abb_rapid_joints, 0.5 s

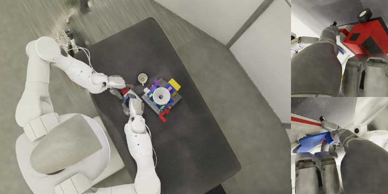R joints 94 -21 -34 97 -60 -24 -7, 363 131 108, -26 60 -76, -92 -40 0, 12, tips -44 -88 191, -42 -106 192, -23 -77 97, -4 -81 91, 15 -88 82. L joints 105 -58 -60 114 -62 -39 -12, 392 160 73, 13 -57 -81, 97 22 0, 66, tips -52 61 200, -52 141 199, -21 75 100, -1 76 94, 18 83 84. Camera 385 -87 1322, 8 14 -99, 87 -50 0
T_ROB_R: MoveAbsJ [93.6,-21.5,-34.5,97.4,-60.5,-23.6,-7.2], vmax, fine, tool0;
T_ROB_R: g_MoveTo 11.7;
T_ROB_R: Set_thumb [-44.3,-87.8,191.1];
T_ROB_R: Set_index [-42.1,-105.7,191.5];
T_ROB_R: Set_middle [-23.1,-77.4,96.7];
T_ROB_R: Set_ring [-3.6,-80.5,90.8];
T_ROB_R: Set_little [15.5,-87.7,82.0];
T_ROB_L: MoveAbsJ [105.3,-58.0,-59.6,114.0,-62.4,-39.1,-12.4], vmax, fine, tool0;
T_ROB_L: g_MoveTo 65.7;
T_ROB_L: Set_thumb [-51.9,61.4,200.3];
T_ROB_L: Set_index [-51.9,141.3,199.2];
T_ROB_L: Set_middle [-20.6,75.4,100.5];
T_ROB_L: Set_ring [-1.0,76.1,94.2];
T_ROB_L: Set_little [18.2,82.8,84.5];

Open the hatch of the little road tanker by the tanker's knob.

T_ROB_R: MoveAbsJ [94.9,-25.4,-36.6,103.0,-62.5,-25.7,-8.4], vmax, fine, tool0;
T_ROB_R: g_MoveTo 5.5;
T_ROB_R: Set_thumb [-44.6,-87.1,191.4];
T_ROB_R: Set_index [-42.3,-106.3,191.8];
T_ROB_L: MoveAbsJ [105.3,-58.0,-59.6,114.0,-62.4,-39.2,-12.4], vmax, fine, tool0;
T_ROB_L: g_MoveTo 23.1;
T_ROB_L: Set_thumb [-52.0,61.3,200.3];
T_ROB_L: Set_index [-51.8,141.1,199.3];
